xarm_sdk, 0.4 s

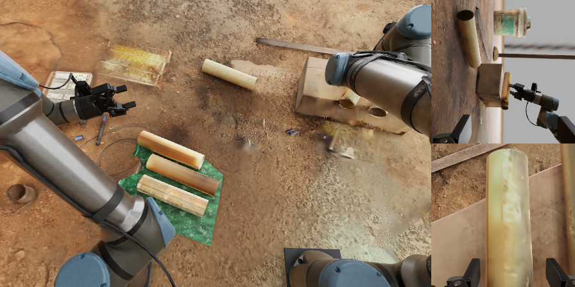R 632 -500 190, 33 -23 -91, -57 -82 0, 70. L 549 311 172, 34 -94 0, 0 0 100, 87. Camera 72 -4 825, 42 2 -91, 2 -100 -2
right.set_servo_cartesian([631.7, -499.6, 190.4, 179.9, -23.8, -34.6])
right.set_gripper_position(677)
left.set_servo_cartesian([548.9, 310.6, 172.4, 90.2, -0.2, 20.1])
left.set_gripper_position(847)

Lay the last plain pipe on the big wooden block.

right.set_servo_cartesian([657.9, -411.0, 221.5, 180.1, -23.9, -14.9])
right.set_gripper_position(681)
left.set_servo_cartesian([548.9, 310.5, 172.4, 90.1, -0.2, 20.1])
